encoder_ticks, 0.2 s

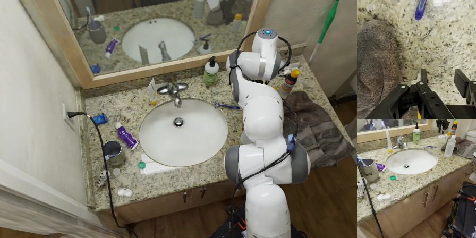R joints -26 43 -28 -74 13 114 66, 501 -547 120, -7 -9 -99, 87 -50 -2, 42. Camera 201 171 1172, 35 -29 -89, -65 -76 0
1750,2533,1733,1204,2192,3345,2804,42

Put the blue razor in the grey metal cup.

1905,2519,1678,1113,2124,3389,3047,37
